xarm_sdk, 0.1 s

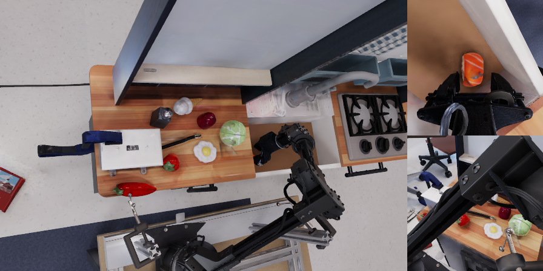R 228 -279 57, -19 14 -97, -79 56 24, 43. Camera 158 247 800, 15 -43 -89, -10 -90 42
arm.set_servo_cartesian([228.5, -278.9, 56.7, 166.4, 0.3, -125.2])
arm.set_gripper_position(683)

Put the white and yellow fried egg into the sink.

arm.set_servo_cartesian([238.9, -269.0, 114.7, 169.8, 1.3, -117.0])
arm.set_gripper_position(717)
